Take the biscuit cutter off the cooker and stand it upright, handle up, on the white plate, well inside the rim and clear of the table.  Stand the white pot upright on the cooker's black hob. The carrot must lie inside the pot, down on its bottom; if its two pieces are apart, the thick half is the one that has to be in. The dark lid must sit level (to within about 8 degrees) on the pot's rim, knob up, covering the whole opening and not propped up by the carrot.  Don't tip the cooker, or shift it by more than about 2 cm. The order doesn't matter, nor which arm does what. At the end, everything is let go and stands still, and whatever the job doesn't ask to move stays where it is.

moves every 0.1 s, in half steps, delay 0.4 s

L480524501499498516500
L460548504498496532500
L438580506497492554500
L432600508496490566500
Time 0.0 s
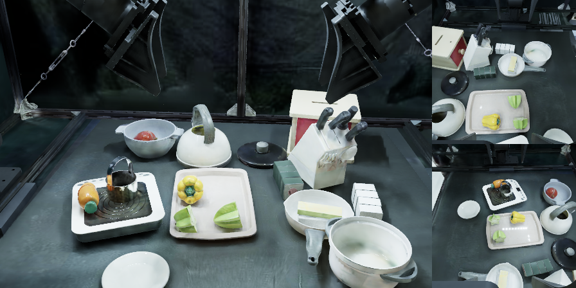C528 R540554398425566506508499600073 L478556406577564500499501400074

L428614510496488572500
L425616513496486572500
L434598510496488562500
L438590510497488556500
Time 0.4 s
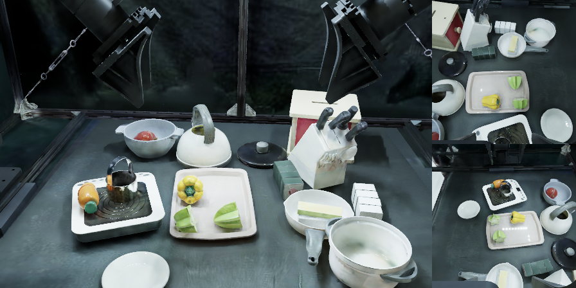C528 R540554398425566506508499600073 L469563406562578500499500400074

L454568507498492538500
L466548504498494526500
L476532501499496516500
L478528501499496516500
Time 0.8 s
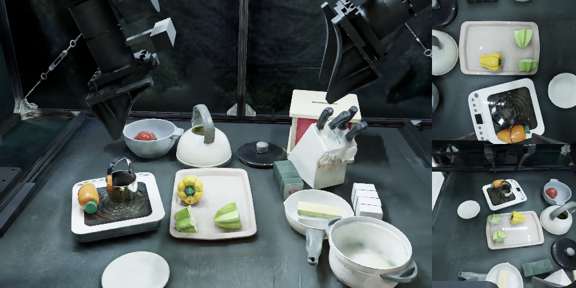C528 R540554398425566506508499600073 L460575407534594501504500400074

L478528501499496516500
L478528501499496516500
L482524501499496512500
L488516501500498508500
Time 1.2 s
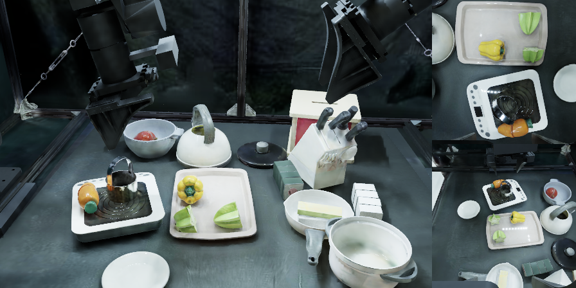C528 R540554398425566506508499600073 L457580408524597501505500400074

L494506500
hold
hold
hold
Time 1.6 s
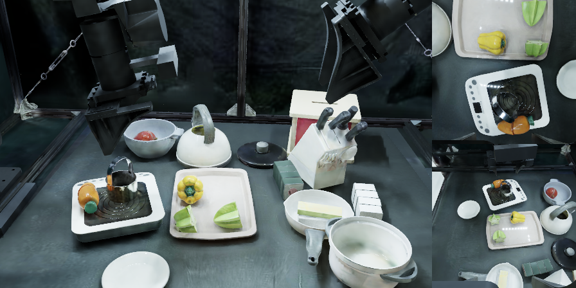C528 R540554398425566506508499600073 L454583408519598501507500400074

hold
L500526498500508502500
L502552496500514502500
L506574498500514502500
L510580499500512502500
L512574499500508500500
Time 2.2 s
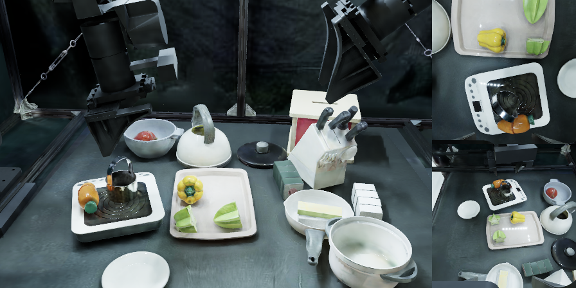C528 R540554398425566506508499600073 L454584408518598501507500400074

L512566497500506500500
L510552497
L510544497
L510522497500504498481
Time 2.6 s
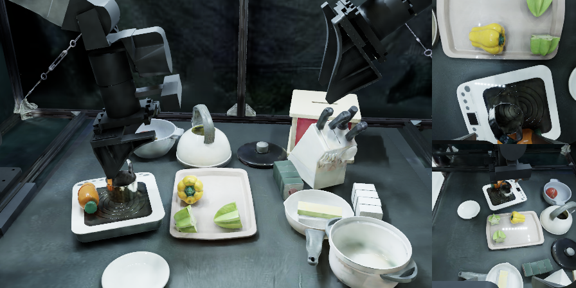C528 R540554398425566506508499600073 L455596408516599501504501400074

L512504497500504496481
L514496499500504494478
L514494499500504494488
R509514477502504500500 L512494497500504494460
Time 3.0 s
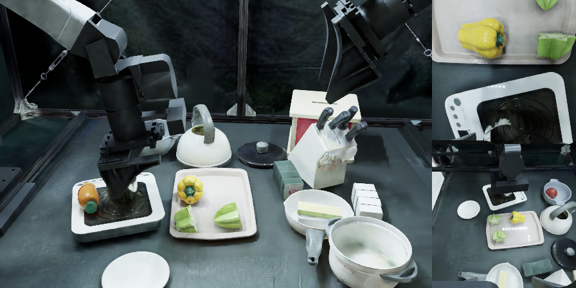C528 R540554398425566506508499600073 L456605408516599501504501400074

R519528453504510500500 L514494495498504494460
R535554422506518498500 L526446496499504486460
R549584411506526492500 L540400498499504480460
R553596413507534490500 L548378467499512480490
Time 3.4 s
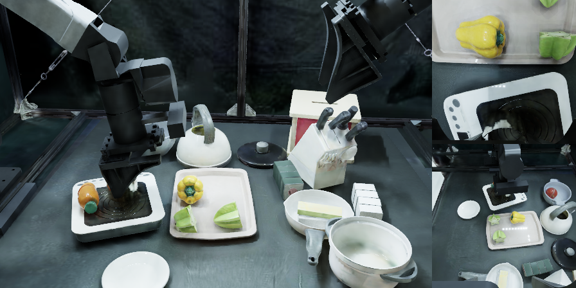C528 R540554398424565507508499600073 L456606408515599502504501400051

R551594419510540491500 L560376436497520476490
R550588423510544495500 L554420395497532482490
R550596425512546495500 L547458373497534488490
R548604427514548495500 L544490363498536494490
